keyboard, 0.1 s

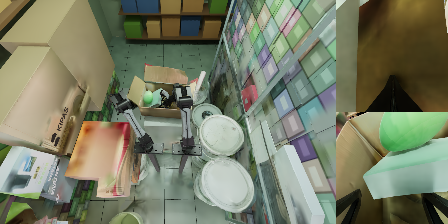R -81 1105 714, -83 56 -4, 16 31 94, 90. L -268 1134 738, 79 40 47, 49 -86 -10, 0. Camera 2060, -2 87 50, 100 2 0

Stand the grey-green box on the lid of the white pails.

R> a3 r3 w2 k4 e4 l1 z3
